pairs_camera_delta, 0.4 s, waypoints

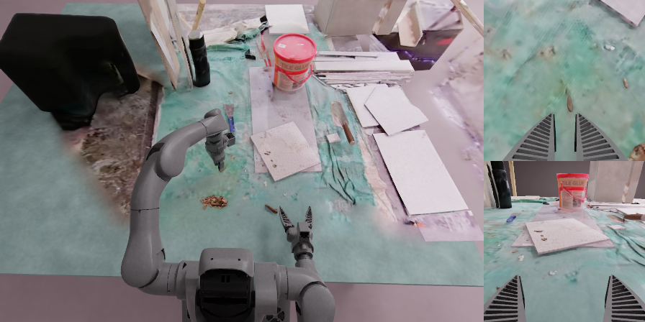R 236 214 1176, 2 -61 79, 100 -1 -3, 119. L -116 26 1315, -1 51 86, 56 71 -42, 29. Camera 1187, -1 -52 -86

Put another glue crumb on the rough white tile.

L: position x=+6 y=+0 z=-1 rotation rx=+0.0 ry=+0.7 rz=-0.2 grip=+2
